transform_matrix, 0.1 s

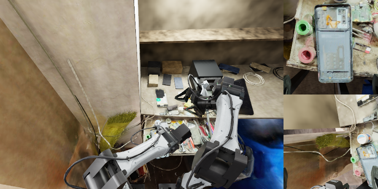R 331 -157 254, 44 65 -62, -15 -62 -77, 98. L 206 -54 84, 39 5 -92, 12 -99 -1, 94. Camera -61 32 802, 64 1 -77, -1 -100 -2
right matrix: 0.887 -0.153 0.436 0.331 -0.429 -0.623 0.654 -0.157 0.172 -0.768 -0.618 0.254; gripper: 0.098
left matrix: 0.912 0.123 0.390 0.206 0.110 -0.992 0.054 -0.054 0.394 -0.006 -0.919 0.084; gripper: 0.094

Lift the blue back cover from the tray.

right matrix: 0.886 -0.177 0.429 0.329 -0.454 -0.519 0.724 -0.152 0.094 -0.836 -0.540 0.256
left matrix: 0.901 0.151 0.408 0.207 0.133 -0.989 0.072 -0.059 0.414 -0.011 -0.910 0.072; gripper: 0.093
